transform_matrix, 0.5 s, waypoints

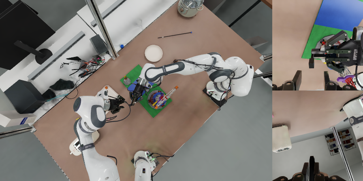R 443 218 259, -37 90 -25, -92 -30 27, 11. L 477 267 369, -35 -39 -85, 35 -90 26, 37. Camera 409 205 1181, 10 -9 -99, -68 -74 0
right matrix: -0.162 -0.916 -0.368 0.443 -0.327 -0.302 0.895 0.218 -0.931 0.266 -0.251 0.259; gripper: 0.011
left matrix: 0.866 0.353 -0.353 0.477 0.207 -0.897 -0.390 0.267 -0.455 0.265 -0.850 0.369; gripper: 0.037

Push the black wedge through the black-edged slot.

right matrix: -0.158 -0.916 -0.368 0.442 -0.330 -0.302 0.894 0.217 -0.931 0.262 -0.254 0.260; gripper: 0.000
left matrix: 0.862 0.355 -0.362 0.454 0.210 -0.900 -0.383 0.252 -0.461 0.254 -0.850 0.321
